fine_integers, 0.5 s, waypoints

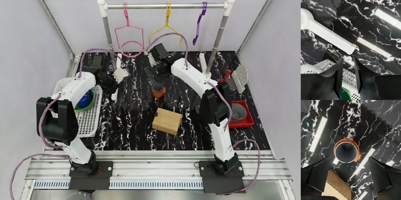R 431 -19 124, 42 26 -87, 55 -83 2, 81. L 387 226 106, 35 -34 -87, -85 -51 -14, 20. Camera -119 10 850, 51 2 -86, 0 -100 -2
43087,-1883,12371,-27942,-8469,-7362,8053,38739,22613,10641,25291,-14853,7403,2043

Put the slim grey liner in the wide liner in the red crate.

42482,-1516,8430,-27821,-8431,-7461,8101,38744,22613,10644,25293,-14853,7407,2011
